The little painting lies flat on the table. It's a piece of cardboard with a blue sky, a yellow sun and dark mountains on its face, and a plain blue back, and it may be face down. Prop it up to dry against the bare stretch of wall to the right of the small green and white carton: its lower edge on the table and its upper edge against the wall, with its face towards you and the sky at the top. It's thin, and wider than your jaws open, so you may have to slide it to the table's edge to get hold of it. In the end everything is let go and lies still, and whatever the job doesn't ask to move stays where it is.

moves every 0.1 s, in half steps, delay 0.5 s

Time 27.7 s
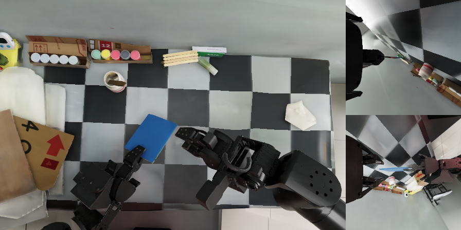C585 R511669248429565527459430559040e612610178 L486683240555526579461424552002e386628163

R492506503503496500500 L505494512497500497498
R493506502 L505496512496498496498
R496504502 L503496508
L503496503
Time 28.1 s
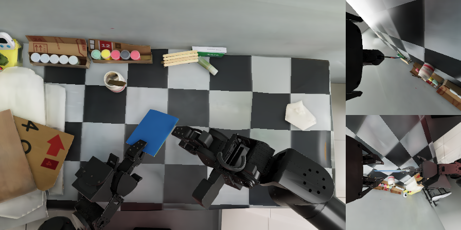C585 R509671249429565528457429556040e610613179 L486682243555528579459427554002e387629164

hold
hold
hold
hold
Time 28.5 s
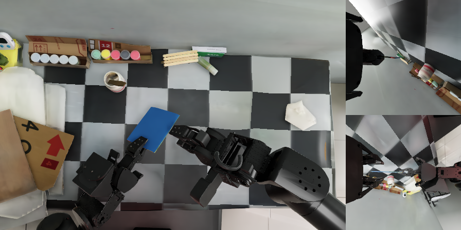C585 R508672250429564528456428554040e609614180 L487681246555528579457429555002e388629165

hold
R488514505500500500489
R472526510500500500489
R464528513500500500475
R464528513500500500480
R478516510500500500475
R492504503499500501484
